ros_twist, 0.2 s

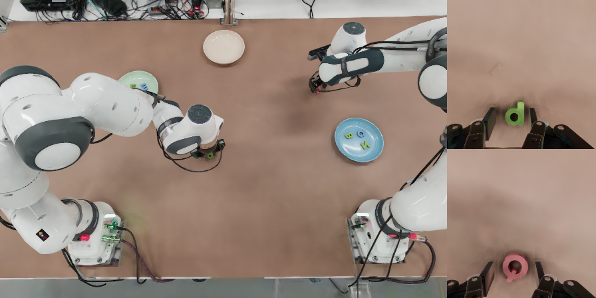R 574 -392 18, -1 1 -100, 38 -93 -1, 51. L 261 99 15, 0 0 -100, 31 -95 0, 42. Camera -89 30 1057, 34 1 -94, -1 -100 -1

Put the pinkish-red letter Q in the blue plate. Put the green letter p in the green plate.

right_twist: {linear: {x: 0.001, y: 0.002, z: -0.003}, angular: {x: 0.00, y: 0.00, z: 0.00}}
right_gripper: {position: 0.051}
left_twist: {linear: {x: 0.000, y: 0.001, z: 0.002}, angular: {x: 0.00, y: 0.00, z: 0.00}}
left_gripper: {position: 0.042}
